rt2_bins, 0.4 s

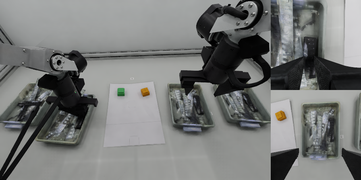R 302 -225 148, 17 -2 -99, -11 -99 0, 87. L 311 188 39, 1 0 -100, -11 -99 0, 21. Camera 35 -21 456, 69 0 -73, -3 -100 -3

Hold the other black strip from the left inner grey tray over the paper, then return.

0 128 128 128 128 128 128 1 128 130 127 126 126 129 151
